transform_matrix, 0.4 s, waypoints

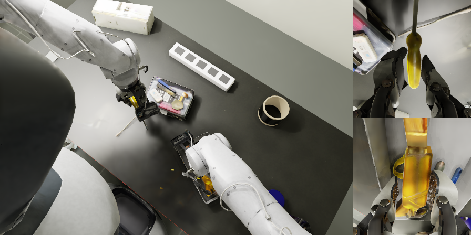R 333 -176 36, 1 0 -100, 94 -35 1, 41. L 371 139 107, -2 -6 -100, -91 42 0, 18. Camera 154 -204 961, 28 21 -94, 60 -80 0
right matrix: 0.351 0.936 0.010 0.333 0.936 -0.351 0.003 -0.176 0.007 0.008 -1.000 0.036; gripper: 0.041
left matrix: -0.416 -0.909 -0.025 0.371 -0.907 0.416 -0.056 0.139 0.061 -0.001 -0.998 0.107; gripper: 0.018

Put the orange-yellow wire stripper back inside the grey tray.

right matrix: 0.349 0.937 0.010 0.331 0.937 -0.349 0.003 -0.176 0.006 0.008 -1.000 0.029; gripper: 0.000
left matrix: -0.422 -0.906 -0.026 0.371 -0.905 0.423 -0.056 0.123 0.061 0.000 -0.998 0.105; gripper: 0.000
